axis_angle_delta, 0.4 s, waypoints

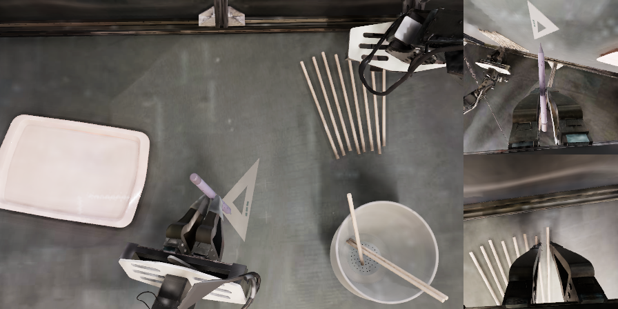R 354 -254 19, 36 -3 -93, -9 -100 0, 10. L 110 13 111, 87 -30 -40, 18 94 -30, 9. Camera -7 -13 703, 29 0 -96, -1 -100 0

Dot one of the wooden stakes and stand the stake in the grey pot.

right position: -0.3 -0.4 -1.0; rotation: -0.33 0.70 -0.63 0.7; gripper: 1.0
left position: 0.0 0.0 0.0; rotation: -0.63 -0.18 0.76 0.1; gripper: 0.0
